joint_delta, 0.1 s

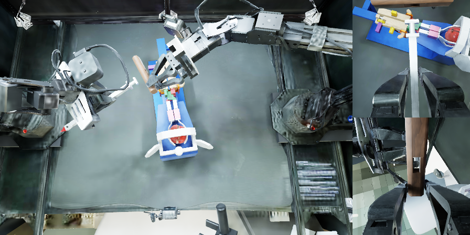R joints -21 -2 16 80 47 0, 11 31 314, -46 83 -31, 9 -30 -95, 23. L joints -17 -25 24 29 63 -54, -7 138 282, 27 -58 -77, -88 -47 4, 11. Camera -198 -18 812, 25 -1 -97, -2 -100 1

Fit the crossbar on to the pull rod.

R498497494501504497477 L502501485506497501489
